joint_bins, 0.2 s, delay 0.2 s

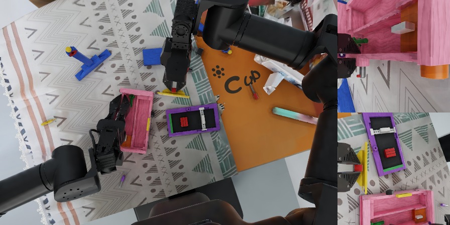R joints -69 -43 83 -90 -13 -16 96, 343 -104 85, -47 16 -87, 42 90 -6, 14. L joints -58 58 -95 -137 -90 -15 -64, 356 79 39, 65 -30 -70, 42 91 0, 7. Camera 271 -55 808, -1 -1 -100, -31 -95 1

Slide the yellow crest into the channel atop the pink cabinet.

128 130 131 131 128 127 126 0 128 128 128 128 128 128 128 0
